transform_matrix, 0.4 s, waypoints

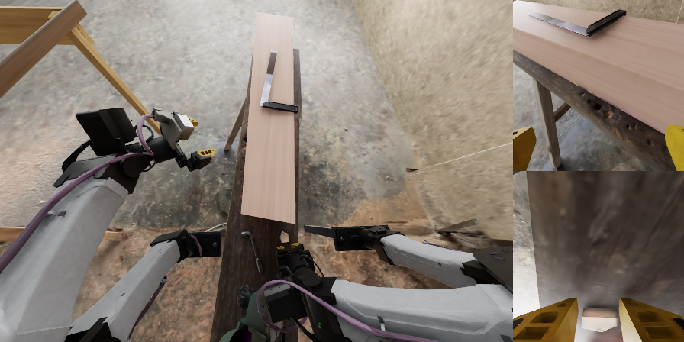R -22 -26 16, 30 3 -95, -16 99 -2, 30. L 303 229 203, 54 -75 -38, -83 -54 -11, 94. Camera 78 91 565, 32 -4 -95, -3 -100 3
right matrix: -0.939 -0.164 0.303 -0.022 -0.162 0.986 0.033 -0.026 -0.304 -0.018 -0.952 0.016; gripper: 0.030
left matrix: 0.125 -0.833 0.539 0.303 -0.380 -0.542 -0.749 0.229 0.916 -0.111 -0.385 0.203; gripper: 0.094

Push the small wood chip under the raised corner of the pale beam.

right matrix: -0.938 -0.164 0.305 -0.021 -0.159 0.986 0.041 -0.026 -0.308 -0.010 -0.951 0.020; gripper: 0.016
